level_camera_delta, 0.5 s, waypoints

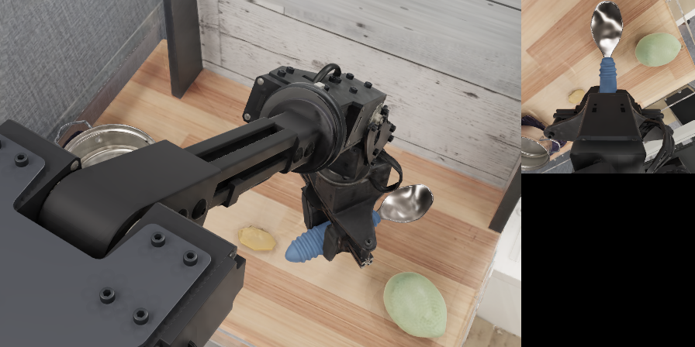R 55 531 301, -1 100 -1, 45 -1 -89, 23. Camera 606, 0 83 56, 100 0 0

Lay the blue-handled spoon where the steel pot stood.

R500534586500538499477
